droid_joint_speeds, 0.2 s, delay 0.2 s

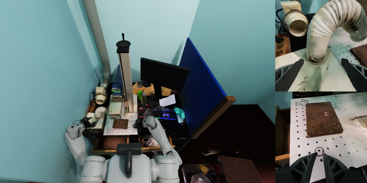R joints -74 -67 65 -97 -16 36 68, 419 8 39, 18 68 -71, 97 -26 0, 17. L joints 90 -66 -126 -99 15 39 -72, 460 400 126, 75 -31 -58, -38 -92 0, 82. Camera -84 -59 1163, 66 2 -76, 0 -100 -2

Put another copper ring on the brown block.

[0.02, -0.06, -0.05, 0.00, -0.04, 0.06, -0.02, 0.85, 0.00, 0.00, 0.00, 0.00, 0.00, 0.00, 0.00, 0.00]
